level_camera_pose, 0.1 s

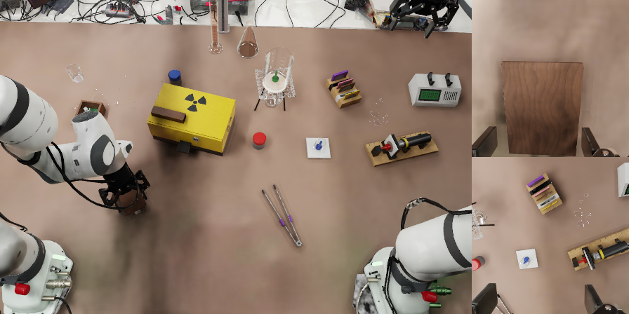R 468 732 728, -9 99 -8, 98 8 -16, 88. L -305 1159 395, 20 91 -38, 87 2 50, 85. Camera 1184, 2 90 44, 100 -2 0
R617683432491599492598508484088 L424790349520591462587502550085

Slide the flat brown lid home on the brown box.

L425792347520590463588500548085
